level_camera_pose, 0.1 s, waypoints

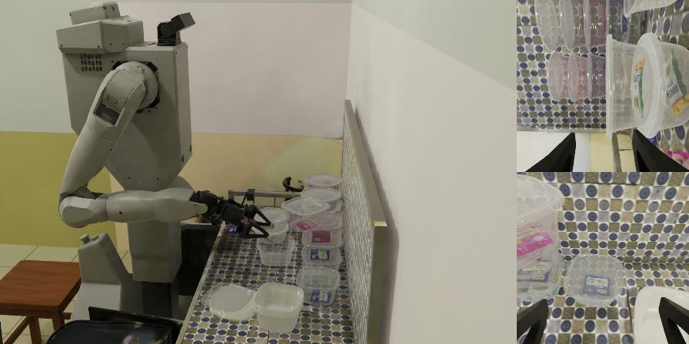R 25 742 1502, 93 37 -10, -11 -2 -99, 89. L -69 888 1948, 98 0 -19, 0 100 0, 46. Camera 996, 0 34 94, 100 0 0
R506685625593537490489498401089 L483722737598500481500600500046

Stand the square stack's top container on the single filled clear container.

L479717738598501482499600501046
